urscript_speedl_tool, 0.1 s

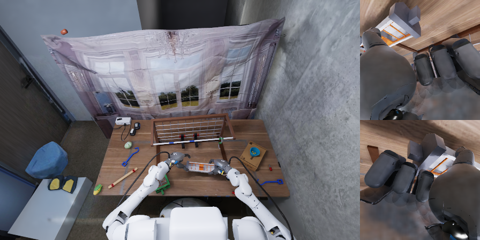R 192 1215 521, -34 94 -7, -14 -12 -98, 61, tips -58 -135 232, -57 -213 233, -17 -147 130, 6 -146 128, 25 -145 122. L 21 1169 544, 31 95 -5, 11 1 99, 79, tips -90 122 219, -92 217 217, -37 148 124, -17 150 124, 3 154 118. Camera 1346, -2 77 63, 100 3 0

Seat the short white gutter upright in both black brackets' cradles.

speedl(in_tool([0.000, 0.000, 0.000, 0.00, 0.00, 0.00]), a=5) # right
rq_move(204) # right
set_thumb([0.000, 0.000, 0.000]) # right
set_index([0.000, 0.000, 0.000]) # right
set_middle([0.000, 0.000, 0.000]) # right
set_ring([0.000, 0.000, 0.000]) # right
set_little([0.000, 0.000, 0.000]) # right
speedl(in_tool([-0.046, -0.001, 0.008, -0.01, -0.10, 0.02]), a=5) # left
rq_move(71) # left
set_thumb([0.000, 0.000, 0.000]) # left
set_index([0.000, 0.000, 0.000]) # left
set_middle([0.000, 0.000, 0.000]) # left
set_ring([0.000, 0.000, 0.000]) # left
set_little([0.000, 0.000, 0.000]) # left
